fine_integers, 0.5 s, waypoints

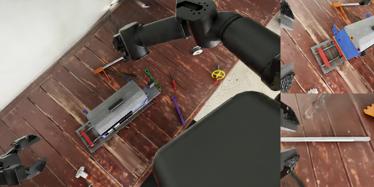R 557 -238 63, 22 -4 -97, -93 29 -22, 37. L 456 310 207, 2 -53 -85, -79 51 -34, 69. Camera 180 48 953, 18 -20 -96, -75 -66 0
55672,-23769,6316,-17644,24001,-2499,3736,45644,31046,20717,12454,-25251,7405,6945

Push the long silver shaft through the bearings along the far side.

56760,-23999,2109,-17631,23969,-2540,3758,45645,31051,20715,12451,-25254,7406,6972
